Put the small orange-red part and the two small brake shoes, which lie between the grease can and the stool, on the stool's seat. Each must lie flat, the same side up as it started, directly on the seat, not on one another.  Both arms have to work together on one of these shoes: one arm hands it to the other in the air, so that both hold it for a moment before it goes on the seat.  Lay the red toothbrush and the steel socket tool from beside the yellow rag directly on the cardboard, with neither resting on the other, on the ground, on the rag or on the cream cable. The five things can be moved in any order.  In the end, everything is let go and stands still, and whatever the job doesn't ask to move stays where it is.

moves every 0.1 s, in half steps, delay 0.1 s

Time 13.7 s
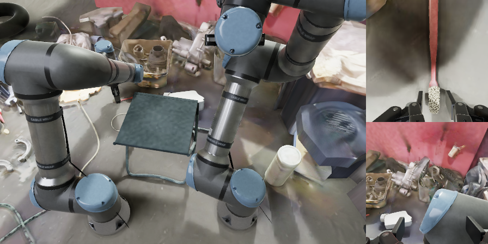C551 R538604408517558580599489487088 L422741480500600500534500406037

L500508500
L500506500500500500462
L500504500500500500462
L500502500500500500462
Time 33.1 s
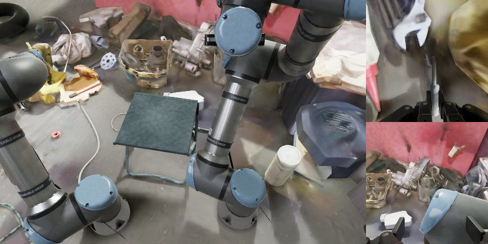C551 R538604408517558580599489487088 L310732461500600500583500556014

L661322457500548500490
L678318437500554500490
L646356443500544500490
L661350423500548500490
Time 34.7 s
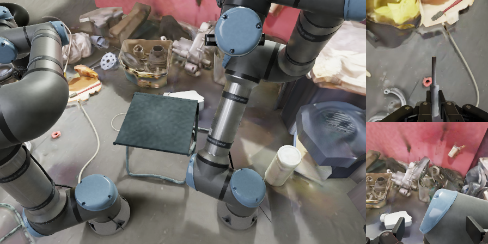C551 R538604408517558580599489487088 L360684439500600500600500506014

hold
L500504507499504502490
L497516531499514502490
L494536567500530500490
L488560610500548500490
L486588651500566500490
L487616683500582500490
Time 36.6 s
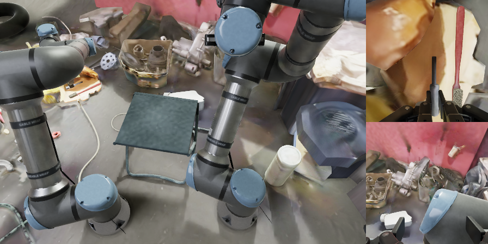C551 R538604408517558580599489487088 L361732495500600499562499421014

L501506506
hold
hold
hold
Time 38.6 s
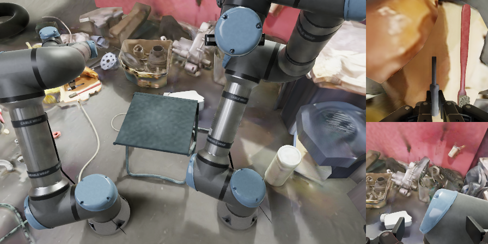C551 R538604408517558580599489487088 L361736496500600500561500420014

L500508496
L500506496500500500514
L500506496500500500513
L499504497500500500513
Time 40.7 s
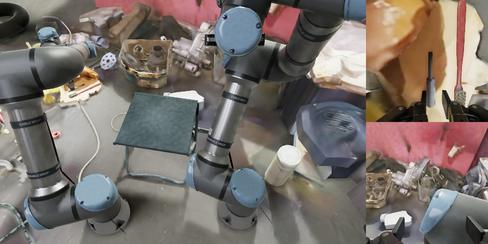C551 R538604408517558580599489487088 L360733493500600500560500420027

L469358368
L483406407
L489442439
L495470466
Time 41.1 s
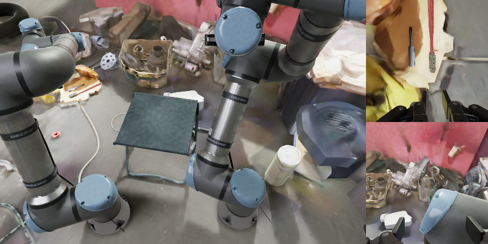C551 R538604408517558580599489487088 L356715477500600500559500419027

L497486482
L498494492
L500498496
hold
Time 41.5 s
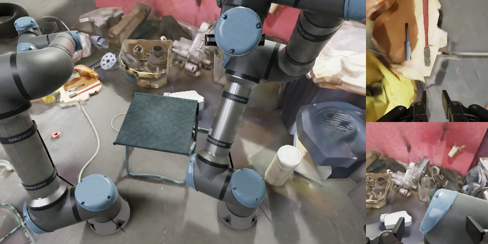C551 R538604408517558580599489487088 L355713474500600500559500419027

L490504489
L461512461500504500500
L418526420500510500500
L375540368500514500500
L336554313500518500500
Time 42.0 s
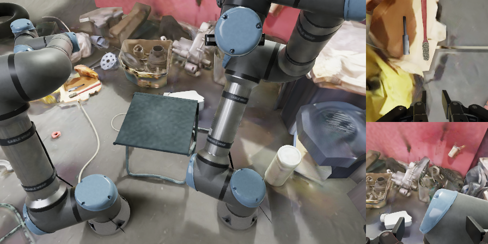C551 R538604408517558580599489487088 L351714470500600500558500418027

L365544338500516500500
L355552301500518500500
L354558265500520500500
L385548306500516500500
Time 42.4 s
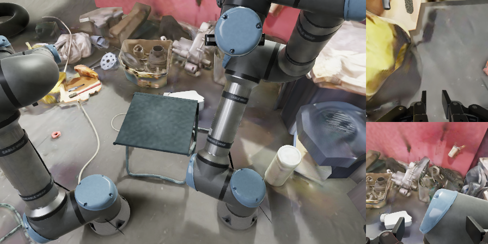C551 R538604408517558580599489487088 L333720449500600500552500415027

L385554273500520500500
L396556251500520500500
L423546299500516500500
L432548283500518500500
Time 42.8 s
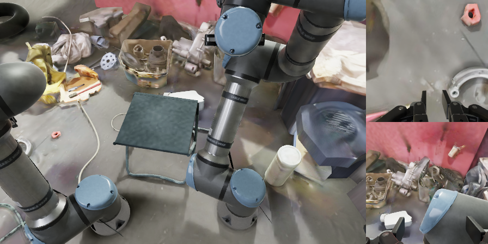C551 R538604408517558580599489487088 L318726422500600500545500411027

L447544290500518500500
L458542302500516500500
L471534338500514500500
L483524388500508500500
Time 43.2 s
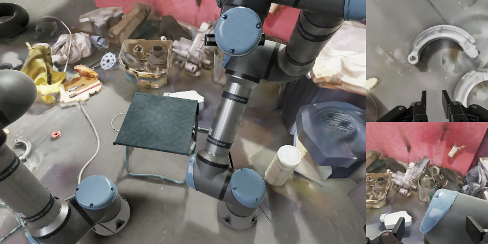C551 R538604408517558580599489487088 L311731397500600500538500408027

L492514434
L496508465
L499504483
L500502493
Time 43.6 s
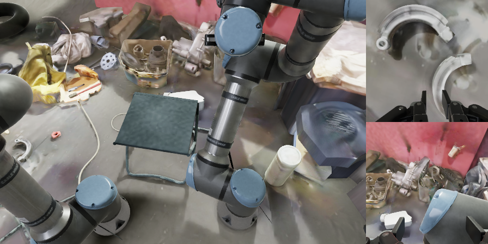C551 R538604408517558580599489487088 L309734387500600500536500407027

hold
hold
hold
hold
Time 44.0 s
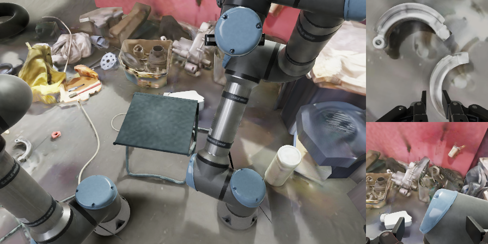C551 R538604408517558580599489487088 L309734386500600500536500407027

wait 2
L504504500500504500511
L508508498500508500511
L508510498500508500511
L509514496500508500515
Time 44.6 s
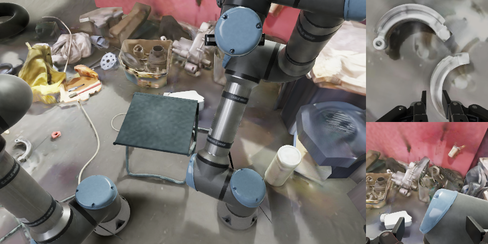C551 R538604408517558580599489487088 L310734386500600500535500406030

L508514495500508500508
L507516497500508500500
L507518497500508500500
L507518497500506500500
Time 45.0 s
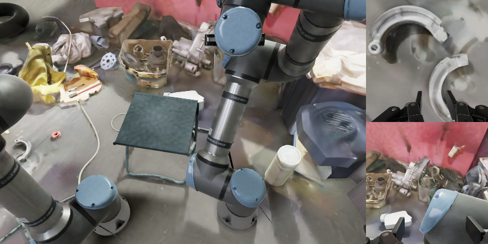C551 R538604408517558580599489487088 L311735386500600500532500405041

L507516497
L505514496
L504514498
L502514497
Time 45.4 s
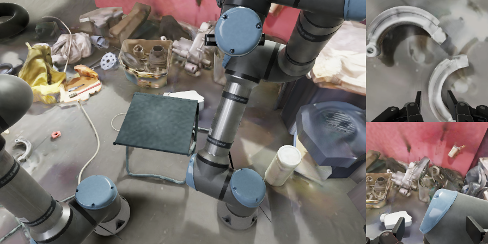C551 R538604408517558580599489487088 L311737385500600500530500405042

L501514498
L501514498
L501514498
L501512498
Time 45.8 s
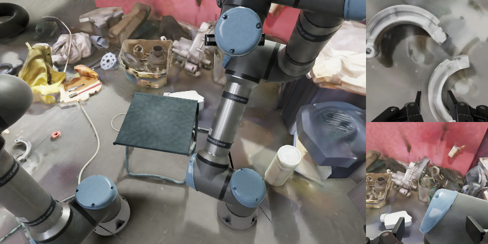C551 R538604408517558580599489487088 L311738385500600500530500405042

L501512498
L501512498
L501510498
L501510498
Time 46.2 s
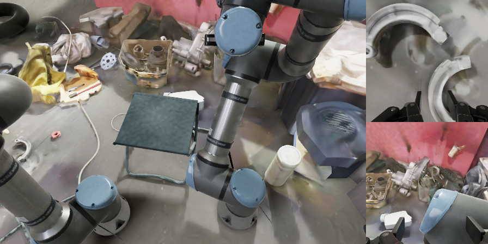C551 R538604408517558580599489487088 L311739385500600500530500405042

L501510498
L502510497
L502512497
L502512497
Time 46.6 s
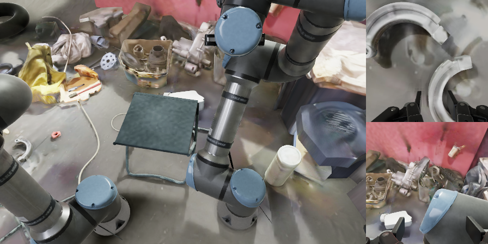C551 R538604408517558580599489487088 L311740385500600500530500405042

L501510498498502499460
L501508498498502499460
L501506498498502499460
L499504497
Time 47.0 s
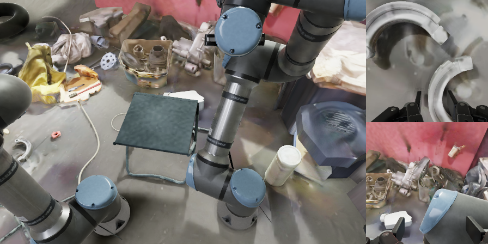C551 R538604408517558580599489487088 L312741385500600500529500404036

L499502497500500500468
L499502497500500500476
L499502497500500500476
L499502497500500500476
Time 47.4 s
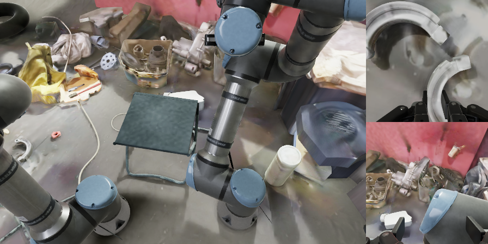C551 R538604408517558580599489487088 L311741385500600500529500404024

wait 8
L510490511
L530458540500502500490
L565408578500506500490
L607348619500508500490
L658296643500512500490
L636326618502510501490
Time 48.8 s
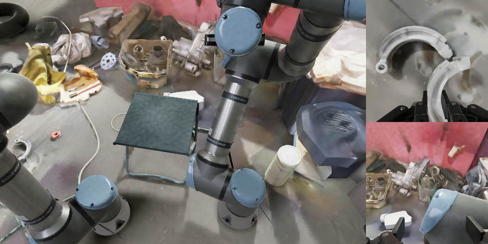C551 R538604408517558580599489487088 L318732393501600500527499404024

L676300614502512501490
L636352577502510501490
L678322571502512501490
L712302552500514500490
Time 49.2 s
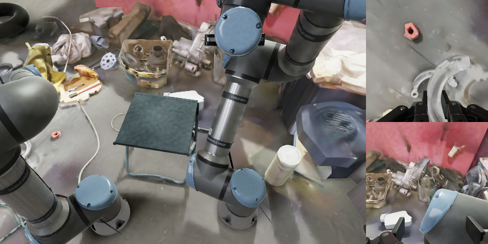C551 R538604408517558580599489487088 L337711407500600500523500403024

L678336536500512500490
L702324513500514500490
L705330484502514501490
L661368480502510501490
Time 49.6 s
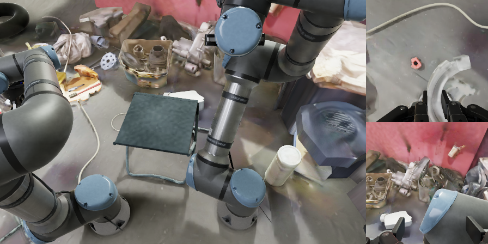C551 R538604408517558580599489487088 L359690412500600499517499402024

L656374461502510501490
L633394453502510501490
L607414456500508500490
L575440467
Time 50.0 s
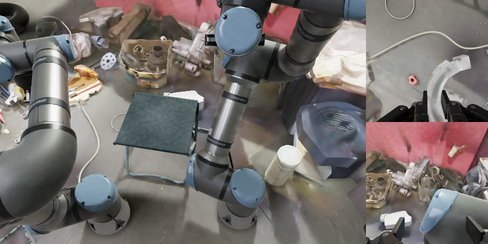C551 R538604408517558580599489487088 L379674408500600500513500401024

L545462476
L525478487
L513488494
L507492497
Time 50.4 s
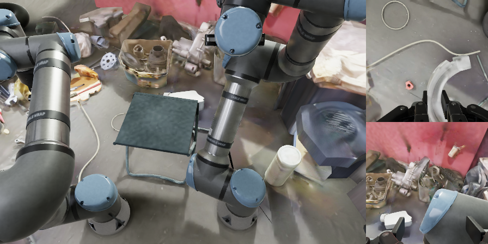C551 R538604408517558580599489487088 L386669405500600499511499401024

L503494499
L503496499
L502496501
L502496501
L502496501
L502496501
L502496501
L502496501
hold
L508498505
L528500520
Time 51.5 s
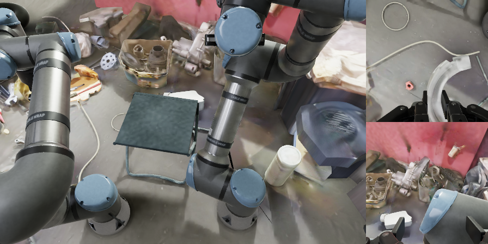C551 R538604408517558580599489487088 L386668405500600500511500401024

L557504540500504500490
L597508563
L641510581500508500490
L682514590500510500490
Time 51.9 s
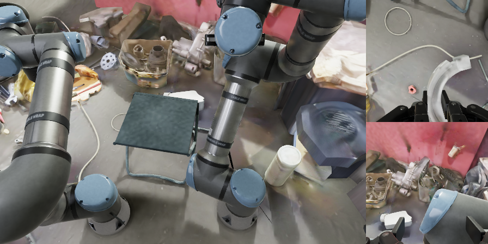C551 R538604408517558580599489487088 L393668409500600500510500400024

L721516588500512500490
L753518578500512500490
L703516553500510500490
L719516535500510500490
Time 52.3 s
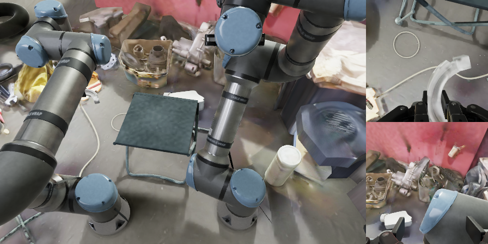C551 R538604408517558580599489487088 L417669420500600500505500400024

L729518515499510502490
L747518496499512502490
L756518476499512502490
L746518458499512502490
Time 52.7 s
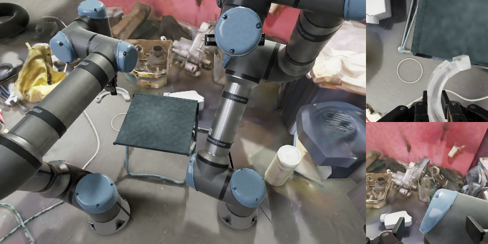C551 R538604408517558580599489487088 L445671423500600500501500400024

L718516445500510500490
L679514444500508500490
L631512452500506500490
L582510466
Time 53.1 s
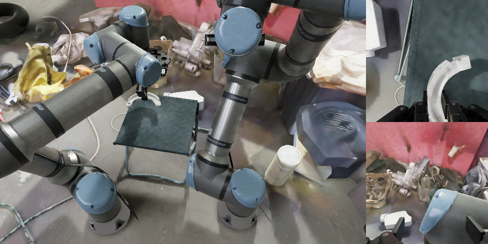C551 R538604408517558580599489487088 L472672418500600500497500400024

L546508479
L524506489
L510506495
L504506498
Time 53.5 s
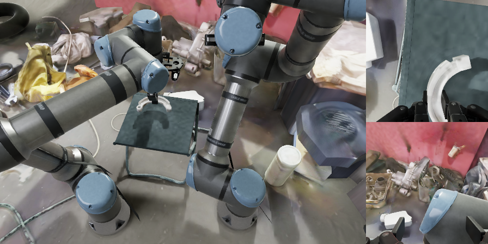C551 R538604408517558580599489487088 L479673415500600501495501400024

L501506498
L500506500
L500504500
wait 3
L499506502
L499508502
L499512502
L500512500
